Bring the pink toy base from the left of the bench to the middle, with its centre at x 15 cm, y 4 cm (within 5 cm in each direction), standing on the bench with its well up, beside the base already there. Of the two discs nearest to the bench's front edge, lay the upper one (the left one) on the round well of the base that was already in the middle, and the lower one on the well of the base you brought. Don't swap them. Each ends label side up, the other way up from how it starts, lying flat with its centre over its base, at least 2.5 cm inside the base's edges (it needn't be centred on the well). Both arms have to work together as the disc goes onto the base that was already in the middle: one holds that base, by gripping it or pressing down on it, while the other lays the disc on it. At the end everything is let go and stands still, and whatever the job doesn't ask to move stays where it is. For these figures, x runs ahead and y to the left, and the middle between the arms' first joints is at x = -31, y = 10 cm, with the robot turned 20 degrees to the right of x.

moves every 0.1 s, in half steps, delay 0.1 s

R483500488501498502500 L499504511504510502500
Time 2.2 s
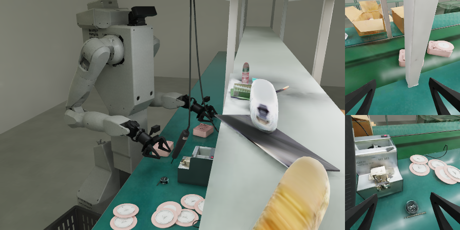C520 R491667570577538449445498416089e361653662 L564661673580534450446504416089e429653757

R462504474505496506500 L501506527508518501500
R427504446507490512500 L505510542514526502500
R443504456505492509500 L504514548517528502500
R430504446504490512500 L500514546517530502500
R459508477506492508500 L501510543514528502500
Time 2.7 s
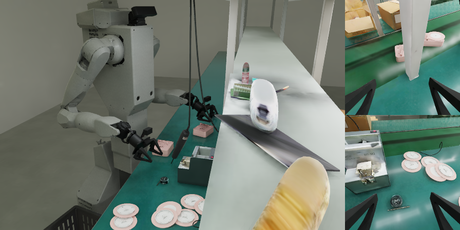C520 R481666561578544455451499413089e355651654 L564663678567540438430508429089e437650771

R438512444504494512500 L502514547515530503493
R456512461502494509500 L502514544515530503493
R441518442504492512500 L504516548517532502500
R457514462505494509500 L503512543516530500500
R447522432506494513494 L501518560522542503500
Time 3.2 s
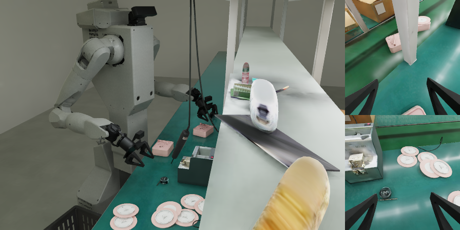C520 R471667551579549463458500409089e348648643 L563667688547550428413512452082e450642791

R439532410505490516494 L500522574527556505500
R431540389505488519493 L502528590531568506495e627392609
R428534373502492522500 L503530604536578507495e643378604
R436532383505488519494 L501534614540588509493e658368594
R437532384506488518500 L502536626544596511500e668362581
